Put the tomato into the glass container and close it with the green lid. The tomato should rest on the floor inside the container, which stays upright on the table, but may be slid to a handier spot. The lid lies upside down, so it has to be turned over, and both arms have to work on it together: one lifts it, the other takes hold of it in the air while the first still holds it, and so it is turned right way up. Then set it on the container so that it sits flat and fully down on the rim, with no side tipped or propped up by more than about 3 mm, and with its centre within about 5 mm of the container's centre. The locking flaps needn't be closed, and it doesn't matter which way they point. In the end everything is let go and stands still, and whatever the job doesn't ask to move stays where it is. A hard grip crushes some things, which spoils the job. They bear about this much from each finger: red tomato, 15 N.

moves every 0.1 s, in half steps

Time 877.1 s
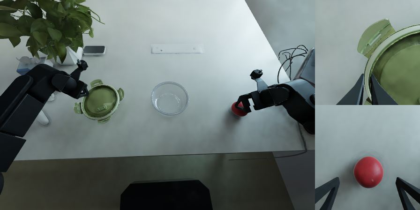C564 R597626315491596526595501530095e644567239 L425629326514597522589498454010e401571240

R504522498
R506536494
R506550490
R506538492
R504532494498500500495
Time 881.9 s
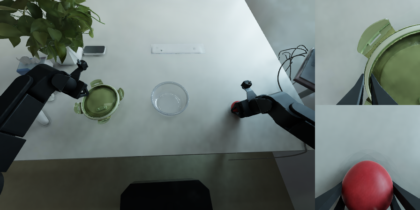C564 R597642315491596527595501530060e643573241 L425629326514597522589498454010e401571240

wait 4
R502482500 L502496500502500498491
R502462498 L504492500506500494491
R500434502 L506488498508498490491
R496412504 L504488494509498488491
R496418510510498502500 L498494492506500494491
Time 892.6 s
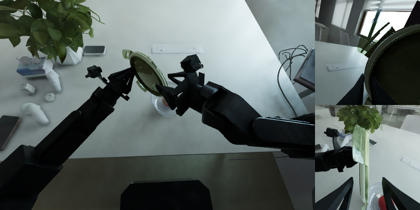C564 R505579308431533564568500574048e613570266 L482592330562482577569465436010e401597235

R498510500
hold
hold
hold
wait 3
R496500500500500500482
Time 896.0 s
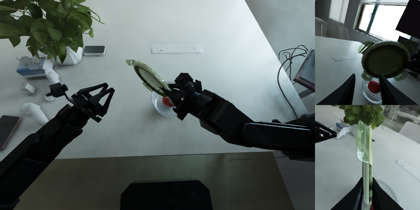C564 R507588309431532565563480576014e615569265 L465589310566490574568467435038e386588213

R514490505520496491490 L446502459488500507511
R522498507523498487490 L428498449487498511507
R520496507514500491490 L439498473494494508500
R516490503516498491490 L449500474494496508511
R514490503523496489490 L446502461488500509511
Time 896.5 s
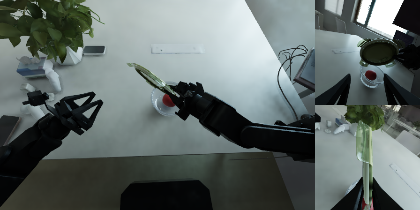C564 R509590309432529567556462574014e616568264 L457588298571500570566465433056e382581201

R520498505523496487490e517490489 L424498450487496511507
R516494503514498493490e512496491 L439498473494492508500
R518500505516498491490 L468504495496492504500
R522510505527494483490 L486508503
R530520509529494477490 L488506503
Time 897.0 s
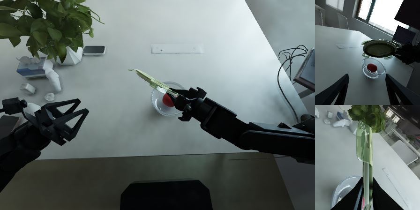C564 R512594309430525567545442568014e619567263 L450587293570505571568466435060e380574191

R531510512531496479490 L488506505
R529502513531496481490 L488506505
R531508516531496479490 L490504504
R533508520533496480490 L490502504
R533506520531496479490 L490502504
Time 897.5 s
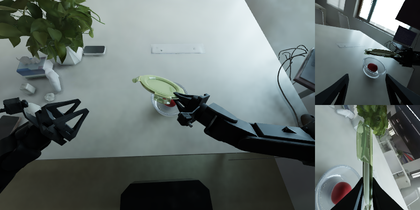C564 R516599309429520567529421554014e621565261 L449587293570506572569465436060e380574191

R533506520531498479490e519498487 L492500504
R533504520533498482490e519502487 L494500502
R533512518529498483490 L496500500
R533526516527496479490 L496500500
R525516513517500487490
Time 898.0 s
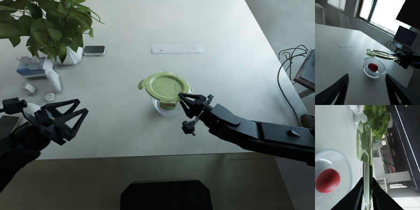C564 R521603310427514567509405530014e624565259 L449587293569506572569465436060e380574191

R523508515514502491490
R519504511521498489490
R525512513517500489490
R521506515510502494490
R517502513510502494490
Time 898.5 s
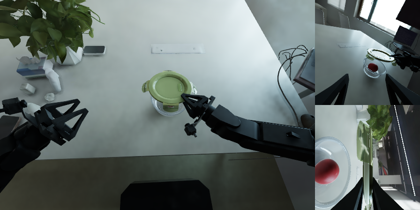C564 R524606312427512567500402518014e624565259 L449587293569506572569465436060e380574191

R516504509514500493490
R520508509514500491490e514512491
R521508513512500491490e517514489
R519502513508502496490
R513490513508502500490
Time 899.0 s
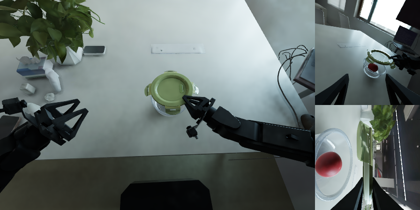C564 R526609312426512566492401508014e626568258 L449587293569506572569465436060e380574191

R508486510
R508490508
R508490508
R508490508
R508492506
R504496504
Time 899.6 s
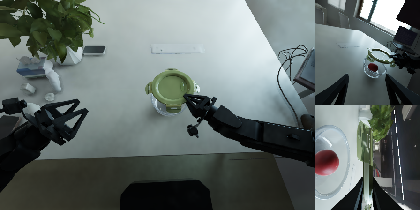C564 R527608313426510566492400506014e626568257 L449587293569506572569465437060e380574191

hold
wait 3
R498522500
R498544498
R496568498
R492570496
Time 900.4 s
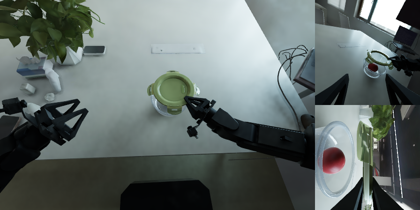C564 R529615314426508567494400505014e626573258 L449587293569506572569465437060e380574191

R488560495
R488548495e490538506
R490528498e496526502
R490514500
R488498499500498500514
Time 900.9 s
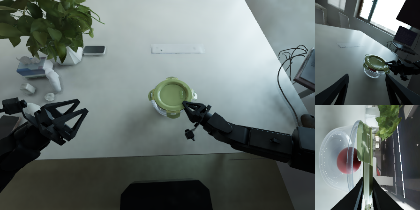C564 R529624314427510568492401507014e625579259 L449587293569506572569465437060e380574191

R486496497500498500509
R486496495500498500507
R484498495
R484496493
R488496495
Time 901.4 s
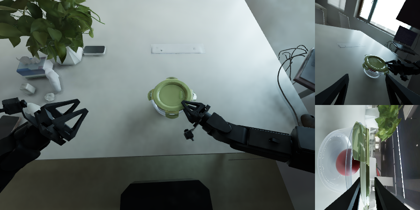C564 R528624313427510567493400506022e625579259 L449587293569506572569465437060e380574191

R500496492
R509498486
R521498479
R529498471
R539500472
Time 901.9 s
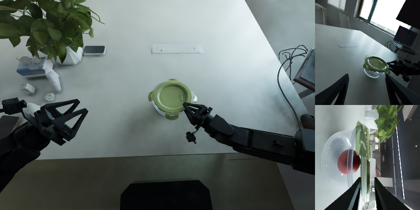C564 R529623311426509567493400506022e627579258 L449587293569506572569465437060e380574191

R533500472
R525500477
R521502481498500498494e523504479
R521506483498500498494
R523500487498502500500
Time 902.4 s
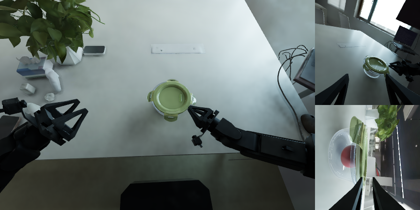C564 R535622307427510567491401506016e632578253 L449587293569506572569465437060e380574191

R517516487494500496484
R511520489492500496484
R512520493492500496500
R512518493492502496500
R512512495496502498500
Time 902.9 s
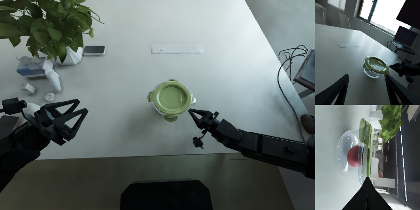C564 R535625306426515566488401509000e632578253 L448587293569506572569465437060e380574191

R510506492
R510506494
R512506497
R510506494
R508504496
R502502496
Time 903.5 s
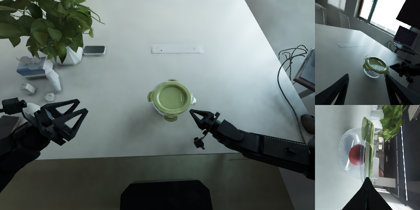C564 R536625306427515566488401509000e633578252 L448587293569506572569465437060e380574191

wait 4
R496500504
R492500508
R483498513
R477498519
R469498523
R471498529
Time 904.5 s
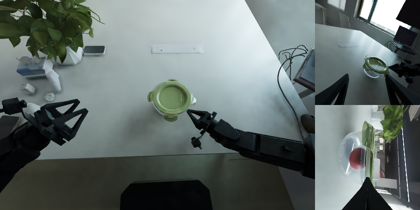C564 R533626307426516565488401511000e631578254 L449587293569506572569465437060e380574191

R474494531
R475494529
R481494523
R489494517
R506492502
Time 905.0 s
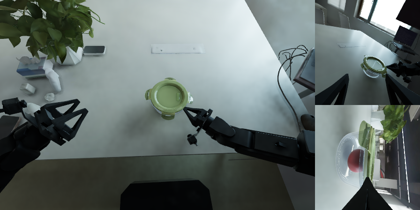C564 R530626309426516565488401511000e629579256 L449587293569506572569465437060e380574191

R518490491
R535480478500502500514
R544470468502502500510
R536458468504500500524
R528452469502498500516
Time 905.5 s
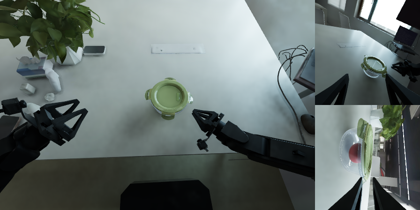C564 R539622303427517567488401512021e636576249 L448587293569506572569465437060e380574191

R523448471502498500526e538478456
R527448473502498500518e540480454
R527446473504500504526
R527448473504500502518
R513460485504498502509
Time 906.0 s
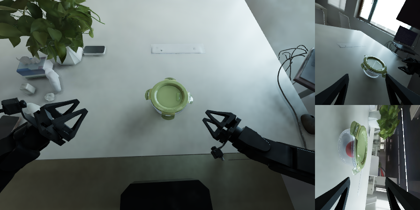C564 R547614296427517566487402511059e645571238 L448587293569506572569465437060e380574191

R502472498
R494486504
R494488504
R494486504
R494488504
R494488502
R496494502
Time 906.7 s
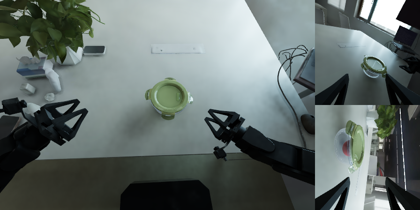C564 R547611296427516567488401510059e646570237 L448587293569506572569465437060e380574191

R496496500
hold
hold
hold
hold
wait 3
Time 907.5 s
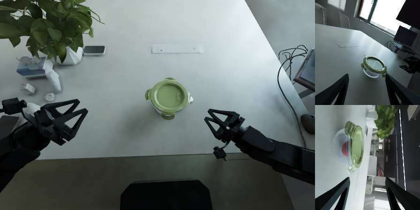C564 R547611296427516566488401510059e646570237 L448587293569506572569465437060e380574191

hold
hold
hold
hold
hold
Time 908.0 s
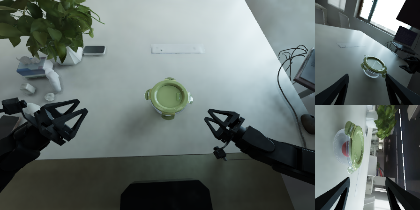C564 R547611296427516566488401510059e646570237 L448587293569506572569465437060e380574191

hold
hold
hold
hold
hold
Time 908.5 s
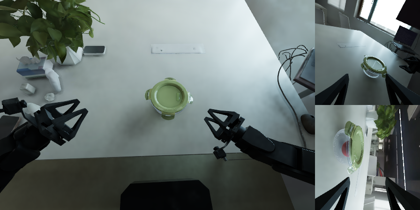C564 R547611296427516566488401510059e646570237 L448587293569506572569465437060e380574191

done
